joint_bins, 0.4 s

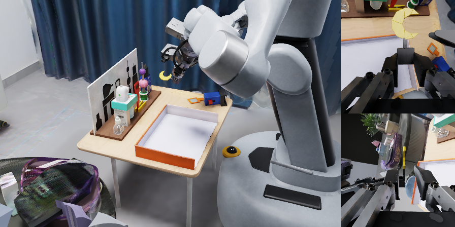R joints -59 41 -19 98 95 -13 -17, 362 -8 234, 42 85 -31, 15 -40 -90, 24. L joints 46 -41 30 -123 -94 22 -49, 339 46 220, 40 -41 -82, -17 -91 37, 24. Camera -54 1102 756, 32 -80 -51, -93 -36 -1

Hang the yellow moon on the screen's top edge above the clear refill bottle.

137 145 123 117 125 124 132 62 128 128 128 128 128 128 128 34
